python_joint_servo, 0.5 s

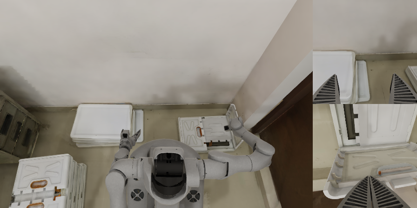R joints -13 -82 -75 -98 -27 -30 52, 432 -622 279, 19 -44 -88, 98 8 17, 0. L joints 106 -1 -10 -167 -5 59 -7, 354 252 449, 79 -4 -61, -2 -100 3, 119. Camera -176 36 1725, 51 2 -86, 2 -100 -2
right.servo_j([-0.224, -1.423, -1.301, -1.707, -0.465, -0.530, 0.906])
right.gripper.move(0.000)
left.servo_j([1.851, -0.023, -0.175, -2.911, -0.088, 1.023, -0.127])
left.gripper.move(0.119)

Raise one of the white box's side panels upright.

right.servo_j([-0.306, -1.425, -1.185, -1.642, -0.464, -0.451, 0.897])
